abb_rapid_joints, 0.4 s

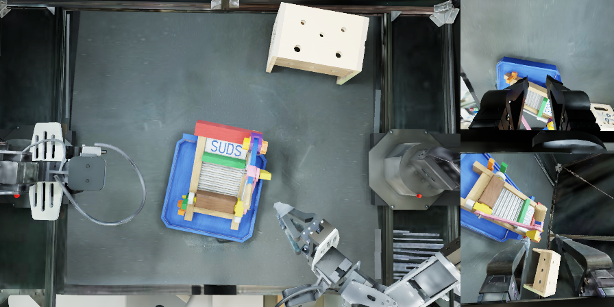R joints 43 -9 27 -63 74 30, -82 -106 257, 54 68 -51, 53 19 82, 38. L joints -3 -37 31 1 80 -4, -6 251 248, 0 -26 -97, 100 1 0, 22. Camera -4 -1 859, 5 -2 -100, 1 -100 2
T_ROB_R: MoveAbsJ [43.4,-9.3,26.7,-63.0,74.2,30.2], vmax, fine, tool0;
T_ROB_R: g_MoveTo 38.1;
T_ROB_L: MoveAbsJ [-3.0,-37.1,31.3,1.0,80.0,-4.4], vmax, fine, tool0;
T_ROB_L: g_MoveTo 22.4;

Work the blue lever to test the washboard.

T_ROB_R: MoveAbsJ [37.9,-22.5,37.5,-53.0,62.5,6.3], vmax, fine, tool0;
T_ROB_R: g_MoveTo 38.2;
T_ROB_L: g_MoveTo 22.6;
